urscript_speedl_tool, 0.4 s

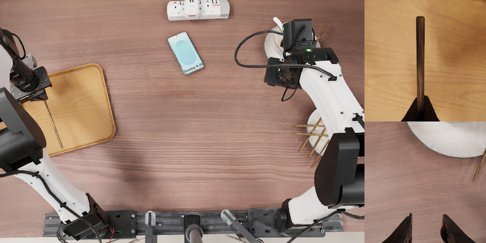R 259 785 375, 5 95 32, 98 2 -22, 23. L -412 833 339, 3 100 -5, 90 -1 45, 3. Camera 889, -1 95 30, 100 1 0

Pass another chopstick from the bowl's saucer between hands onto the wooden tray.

speedl(in_tool([0.048, 0.071, 0.036, -0.13, 0.01, 0.37]), a=5) # right
rq_move(192) # right
speedl(in_tool([0.019, -0.093, 0.026, -0.01, 0.02, 0.16]), a=5) # left
rq_move(255) # left
